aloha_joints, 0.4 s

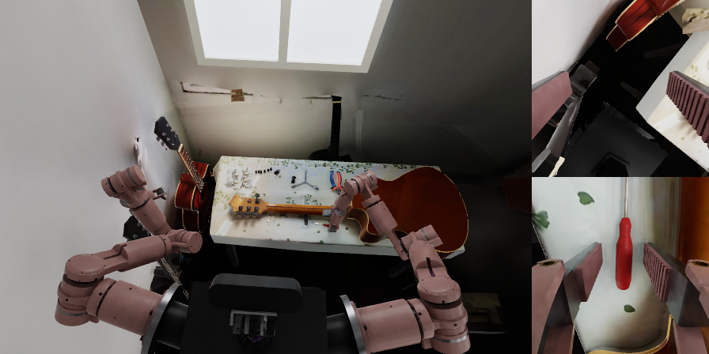R joints -52 72 70 -77 37 103 -51, 423 -276 21, 0 2 -100, 99 -14 -1, 38. L joints -134 -116 66 -128 41 137 -12, 389 435 197, 31 -1 -95, 63 -75 21, 81. Camera -105 -20 1252, 52 3 -85, 6 -100 0
[-2.343, -2.017, 1.159, -2.237, 0.718, 2.386, -0.212, 0.99, -0.908, 1.261, 1.224, -1.344, 0.640, 1.802, -0.884, 0.47]

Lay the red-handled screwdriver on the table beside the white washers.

[-2.343, -2.017, 1.159, -2.237, 0.718, 2.386, -0.212, 0.99, -0.908, 1.261, 1.224, -1.344, 0.640, 1.802, -0.884, 0.10]
